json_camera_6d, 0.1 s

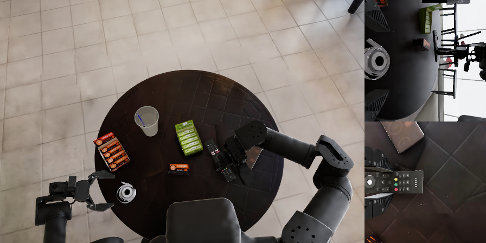R 184 195 1195, -2 35 94, -89 42 -18, 45. L -273 294 1138, 95 5 30, 10 89 -44, 108. Camera 1210, -2 -44 -90
{"right": {"position": [0.184, 0.195, 1.195], "rotation": [0.453, 0.838, -0.304, -0.891, 0.418, -0.176], "gripper": 0.045}, "left": {"position": [-0.273, 0.294, 1.138], "rotation": [0.291, -0.449, -0.845, 0.098, 0.892, -0.440], "gripper": 0.108}}

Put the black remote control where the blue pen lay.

{"right": {"position": [0.183, 0.253, 1.164], "rotation": [0.445, 0.840, -0.309, -0.895, 0.409, -0.178], "gripper": 0.000}, "left": {"position": [-0.273, 0.294, 1.138], "rotation": [0.291, -0.448, -0.845, 0.098, 0.893, -0.440], "gripper": 0.108}}
